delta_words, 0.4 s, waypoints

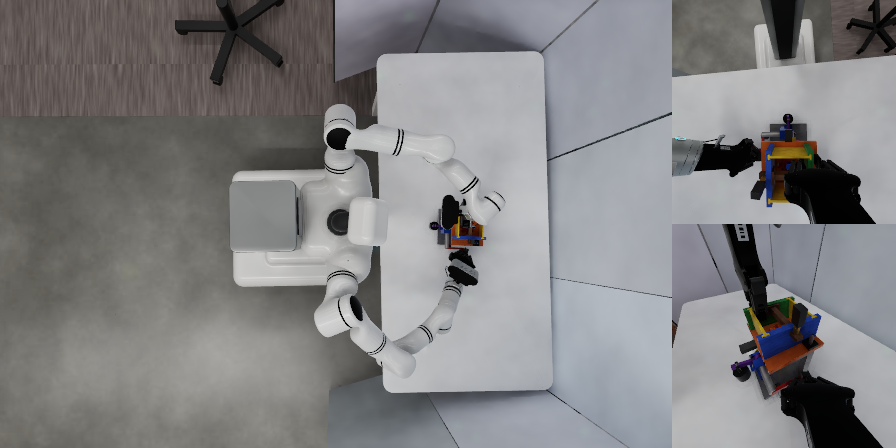R 437 1941 -34, 37 70 62, 86 -1 -50, 0. L 409 1852 85, 0 100 -2, 5 2 100, 18. Camera 2007, 0 100 3, 100 0 0

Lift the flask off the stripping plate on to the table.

R right 0 tipaway 0 L right 0 close 18
